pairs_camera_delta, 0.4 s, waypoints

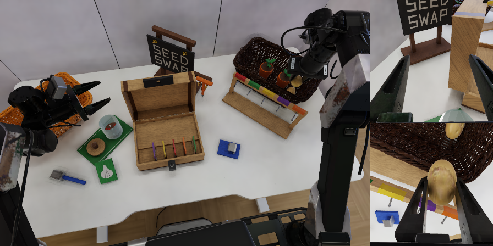R 359 -139 740, 4 30 95, 97 20 -11, 31. L -250 -91 687, 83 -46 31, 55 74 -39, 70. Camera 757, 0 -46 -89

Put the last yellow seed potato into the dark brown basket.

R: position x=+20 y=+4 z=+61 rotation rx=-0.4 ry=+0.2 rz=+0.7 grip=-31 | L: position x=-1 y=+0 z=+0 rotation rx=+0.1 ry=+0.1 rz=+0.0 grip=+1
